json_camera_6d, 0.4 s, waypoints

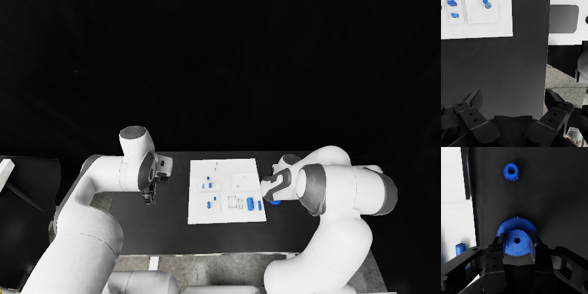R 284 260 1183, -1 64 77, 100 -3 4, 31. L -251 175 878, -3 66 75, 1 75 -66, 85. Camera 1093, 2 -65 -76
{"right": {"position": [0.284, 0.260, 1.183], "rotation": [-0.046, -0.767, 0.640, 0.999, -0.027, 0.040], "gripper": 0.031}, "left": {"position": [-0.251, 0.175, 0.878], "rotation": [0.999, 0.014, 0.030, 0.009, 0.750, -0.662], "gripper": 0.085}}

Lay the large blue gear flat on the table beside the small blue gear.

{"right": {"position": [0.284, 0.262, 1.179], "rotation": [-0.046, -0.759, 0.650, 0.999, -0.027, 0.040], "gripper": 0.046}, "left": {"position": [-0.251, 0.175, 0.878], "rotation": [0.999, 0.014, 0.030, 0.009, 0.750, -0.662], "gripper": 0.085}}
